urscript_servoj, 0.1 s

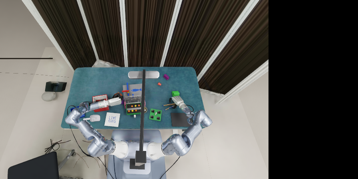R joints 42 -74 -7 -67 -80 48 20, 433 -330 42, -17 53 -83, 95 30 0, 54, tips -25 90 117, -39 133 135, -34 78 77, -48 82 64, -65 81 58. L joints -48 -74 -1 -60 126 83 56, 452 166 225, 92 -17 -36, -18 -98 1, 12, tips -6 103 108, 12 112 144, 13 81 72, 32 79 72, 49 80 66. Camera -114 24 1347, 48 1 -88, 2 -100 0
servoj([0.7275, -1.2862, -0.1173, -1.1640, -1.4050, 0.8388, 0.3512]) # right
rq_move(125) # right
set_thumb([-0.025, 0.090, 0.117]) # right
set_index([-0.039, 0.133, 0.135]) # right
set_middle([-0.034, 0.078, 0.077]) # right
set_ring([-0.048, 0.082, 0.064]) # right
set_little([-0.065, 0.081, 0.058]) # right
servoj([-0.8435, -1.2870, -0.0192, -1.0559, 2.2061, 1.4564, 0.9723]) # left
rq_move(226) # left
set_thumb([-0.006, 0.103, 0.108]) # left
set_index([0.012, 0.112, 0.144]) # left
set_middle([0.013, 0.081, 0.072]) # left
set_ring([0.032, 0.079, 0.072]) # left
set_little([0.049, 0.080, 0.066]) # left

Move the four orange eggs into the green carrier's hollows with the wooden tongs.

rq_move(109) # right
servoj([-0.8422, -1.2946, -0.0186, -1.0484, 2.2083, 1.4603, 0.9730]) # left
rq_move(255) # left
set_thumb([-0.006, 0.103, 0.109]) # left
set_index([0.012, 0.111, 0.143]) # left
